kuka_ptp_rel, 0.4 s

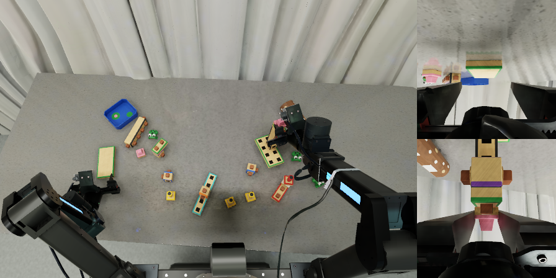R joints 1 99 49 14 -14 -11, 455 -199 194, 77 27 -58, -32 95 1, 31. L joints 44 135 29 69 32 21, 330 445 47, 86 10 -50, -12 99 1, 80. Camera 55 30 936, 43 1 -90, -1 -100 -2

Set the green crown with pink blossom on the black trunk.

R: PTP_REL {A1 3.27, A2 2.23, A3 -2.00, A4 4.87, A5 14.68, A6 9.01}
R: GRIP(0.0)
L: PTP_REL {A1 -0.02, A2 -0.09, A3 -0.03, A4 -0.10, A5 -0.02, A6 -0.02}
L: GRIP(81.8)
